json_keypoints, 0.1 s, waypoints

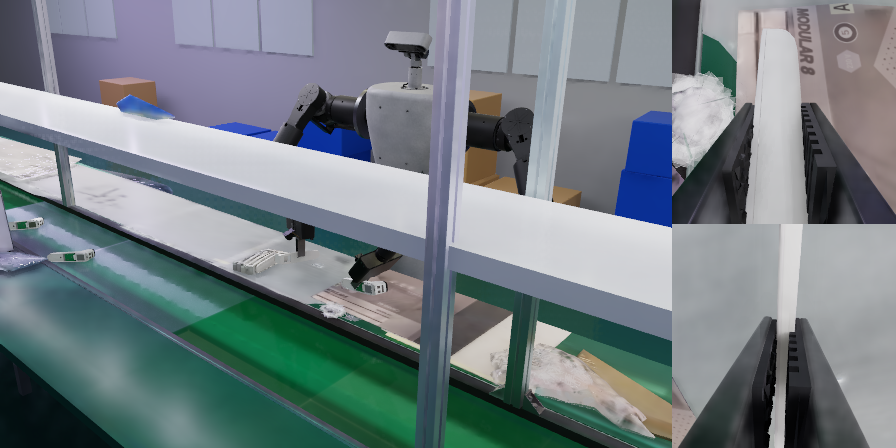R 375 -154 78, 4 3 -100, -37 -93 -4, 5. L 436 139 84, -4 -62 -78, -100 7 0, 18. Camera 1703 1194 864, -70 -63 -34, -67 74 0
{"right": {"points": [370.5, -158.4, 197.6, 379.7, -143.1, 78.3, 370.5, -165.8, 77.2]}, "left": {"points": [441.1, 214.1, 177.3, 417.2, 140.5, 83.7, 454.9, 138.0, 83.7]}}

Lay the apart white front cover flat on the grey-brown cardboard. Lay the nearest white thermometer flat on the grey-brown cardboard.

{"right": {"points": [334.7, -51.7, 190.3, 353.9, -24.5, 74.6, 345.0, -42.0, 70.7]}, "left": {"points": [442.5, 216.4, 176.3, 427.5, 141.9, 82.9, 447.5, 140.5, 82.9]}}
